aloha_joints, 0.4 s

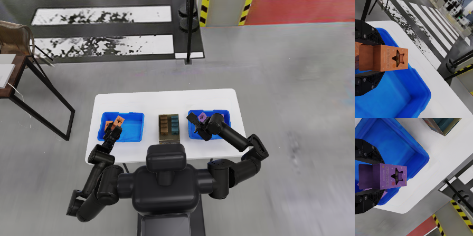R joints -37 -54 41 -125 -99 81 -75, 450 -266 202, 65 -21 -73, 43 -69 59, 50. L joints 20 38 4 -129 -3 43 -11, 467 349 152, 84 -2 -55, -36 -77 -52, 50. Camera -140 -38 1397, 46 -3 -89, -5 -100 1
[0.352, 0.661, 0.066, -2.246, -0.049, 0.753, -0.200, 0.48, -0.648, -0.946, 0.708, -2.176, -1.721, 1.422, -1.309, 0.48]

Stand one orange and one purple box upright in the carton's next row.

[0.308, 0.794, -0.078, -2.285, -0.173, 0.804, -0.199, 0.44, -1.066, -0.848, 1.137, -2.000, -2.106, 1.559, -1.567, 0.44]
